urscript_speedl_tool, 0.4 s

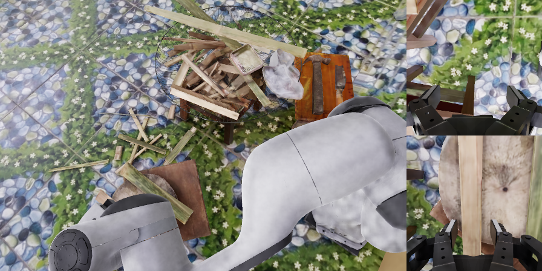R -171 679 2, 4 100 9, 59 -10 80, 42. L -127 670 -169, 1 100 -3, 79 -2 -61, 85. Camera 987, -2 92 38, 100 2 0

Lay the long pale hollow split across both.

speedl(in_tool([0.036, 0.127, -0.097, 0.02, -0.02, 0.06]), a=5) # right
rq_move(128) # right
speedl(in_tool([0.000, 0.000, 0.000, 0.00, 0.00, 0.00]), a=5) # left
rq_move(0) # left
